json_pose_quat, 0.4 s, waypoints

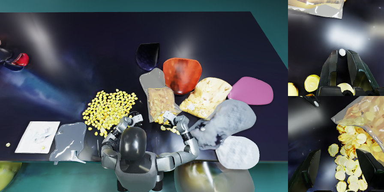R 297 -176 110, 26 51 -82, 88 -47 -1, 59. L 308 10 19, 19 -62 -76, -95 -30 1, 16. Camera -124 -47 1127, 53 3 -85, 5 -100 -1
{"right": {"position": [0.297, -0.176, 0.110], "rotation": [0.157, -0.819, -0.490, -0.255], "gripper": 0.059}, "left": {"position": [0.308, 0.010, 0.019], "rotation": [0.206, 0.759, -0.554, 0.274], "gripper": 0.016}}

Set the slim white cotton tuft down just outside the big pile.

{"right": {"gripper": 0.060}, "left": {"position": [0.306, 0.008, 0.017], "rotation": [0.205, 0.756, -0.558, 0.273], "gripper": 0.017}}
